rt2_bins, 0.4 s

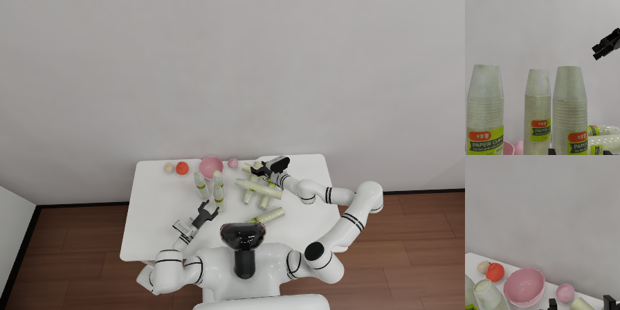R 463 -101 337, 68 45 -57, 48 -87 -11, 59. L 343 135 161, 78 -63 0, -63 -78 0, 59. Camera -124 31 1406, 52 -1 -85, -5 -100 -2

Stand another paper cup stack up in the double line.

0 128 128 128 128 128 128 0 106 124 122 149 141 123 0
